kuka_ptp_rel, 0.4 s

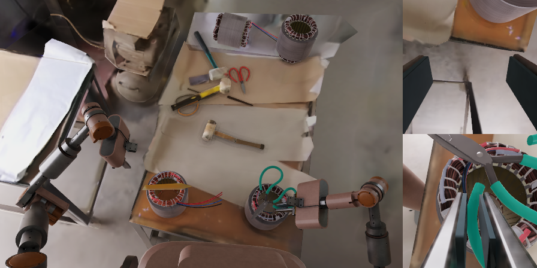R joints 113 -64 -98 -112 70 106 -47, 313 -214 191, 7 61 -79, 99 -10 1, 8. L joints -124 -68 126 -112 -53 115 35, 443 308 210, -4 -19 -98, -100 0 5, 56. Camera -12 50 1329, 45 1 -89, 7 -100 2

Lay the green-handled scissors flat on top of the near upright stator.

R: PTP_REL {A1 -2.14, A2 0.55, A3 0.03, A4 -0.60, A5 -0.32, A6 -1.34, A7 -1.01}
R: GRIP(0.0)
L: GRIP(56.0)
